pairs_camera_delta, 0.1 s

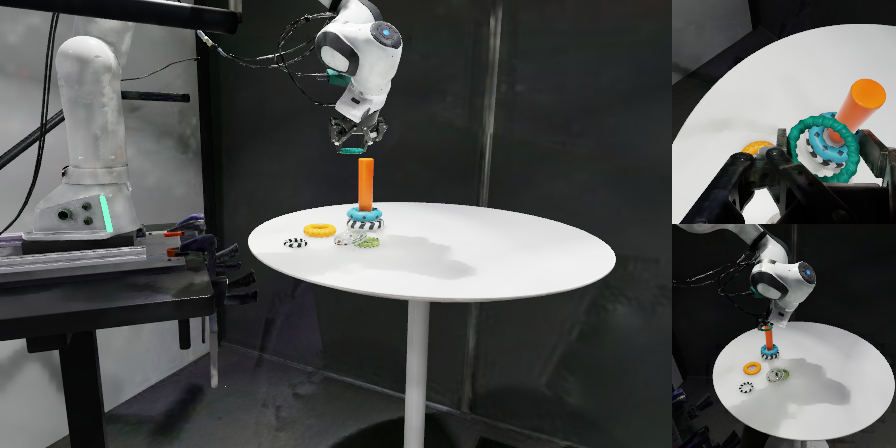R 38 -194 1324, -18 54 82, 97 -5 25, 64. Camera 345, 0 -97 -23

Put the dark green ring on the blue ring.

position x=+22 y=-4 z=+41 rotation rx=+0.2 ry=+0.8 rz=+0.3 grip=-39
